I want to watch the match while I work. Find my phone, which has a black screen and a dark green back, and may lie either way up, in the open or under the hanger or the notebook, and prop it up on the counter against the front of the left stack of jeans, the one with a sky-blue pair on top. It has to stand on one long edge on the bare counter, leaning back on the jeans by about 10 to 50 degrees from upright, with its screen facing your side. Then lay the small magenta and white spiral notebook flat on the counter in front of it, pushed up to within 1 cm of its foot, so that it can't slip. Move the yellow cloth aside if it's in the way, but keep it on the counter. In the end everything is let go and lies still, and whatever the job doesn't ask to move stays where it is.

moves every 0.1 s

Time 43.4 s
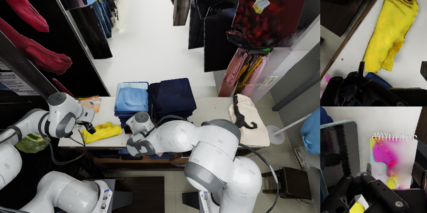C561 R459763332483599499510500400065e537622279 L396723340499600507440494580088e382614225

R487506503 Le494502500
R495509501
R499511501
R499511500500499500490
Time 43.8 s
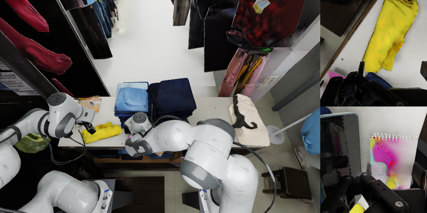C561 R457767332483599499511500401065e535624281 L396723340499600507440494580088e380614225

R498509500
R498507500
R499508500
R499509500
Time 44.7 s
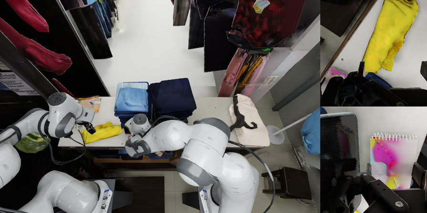C561 R457771332483599498511500401065e533626282 L396723340499600507440494580088e381614225

hold
R499501500500500500514
R500500500500500500509
R500500500500500500509
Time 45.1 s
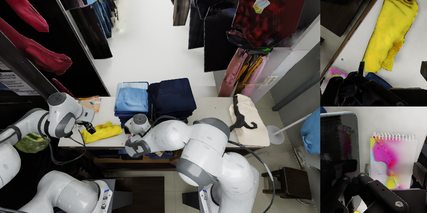C561 R457771333483599498511500401072e532627282 L396723340499600507440494580088e381614225

hold
hold
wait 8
R500497500508500501500
R500495500516500501500
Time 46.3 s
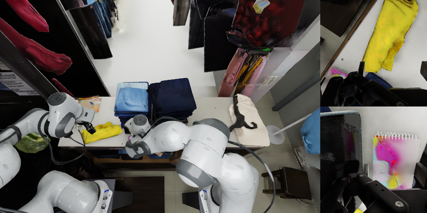C561 R456770333482598505512507401074e532626280 L396723340499600507440494580088e380614225

R501494496520500501500
R501494496519500501500
R502496501513500501491
R503500498506501500491
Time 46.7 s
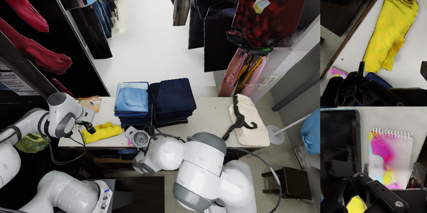C561 R457768331480594526511528405068e528625269 L396723340499600507440494580088e380614225

R501502503501501500486
R500499509501500500493
R499500508500499500495
R499501506
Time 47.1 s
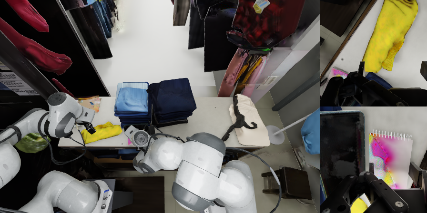C561 R457768334480594527511529405058e527626269 L396723340499600507440494580088e380614225

R499501507
R499501508
R498502505
R499502503
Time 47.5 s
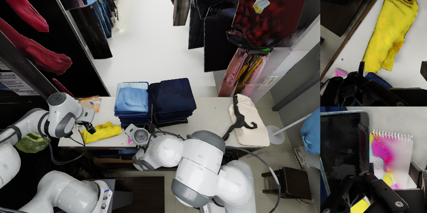C561 R457768336480594526511529405058e527626270 L396723340499600507440494580088e380614225

hold
hold
hold
R500495498500500500530
R500490495500500500530
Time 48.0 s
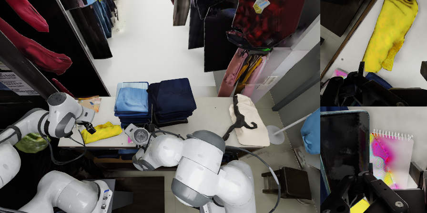C561 R456768336479594527511529405065e528625270 L396723340499600507440494580088e380614225

R500474492500500500528
R501461491500500500518
R502449494500501500509
R503446495
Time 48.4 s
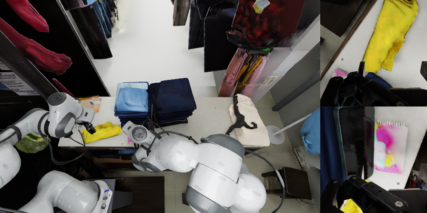C561 R456751334479594527511530405088e538618265 L396723340499600507440494580088e380614225

R503454497
R502462497
R502482499
R501495498
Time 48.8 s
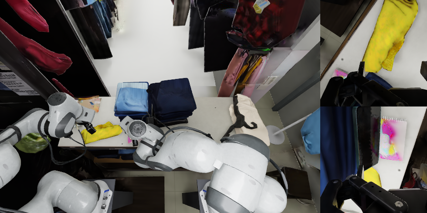C561 R456738334479594527511529405088e548612263 L396723340499600507440494580088e380614225

R500503498
R499501498
hold
hold
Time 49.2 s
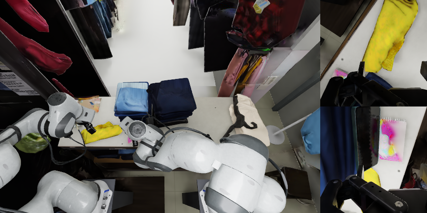C561 R456738334479594527511530405088e548612263 L396723340499600507440494580088e380614225

hold
hold
hold
hold
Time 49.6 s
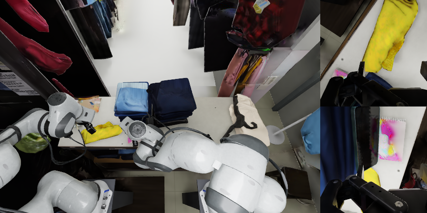C561 R456738333479594527511530405088e548612263 L396723340499600507440494580088e380614225

hold
hold
hold
hold
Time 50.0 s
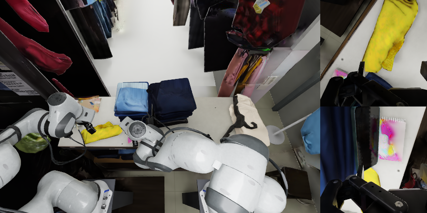C561 R456738333479594527511530405088e548612263 L396723340499600507440494580088e380614225

hold
hold
hold
hold
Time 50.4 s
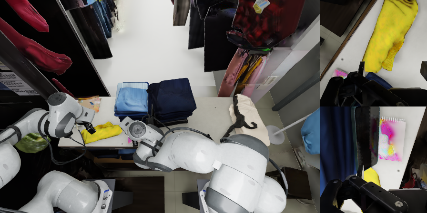C561 R456738333479594527511530405088e548612263 L396723340499600507440494580088e380614225

done
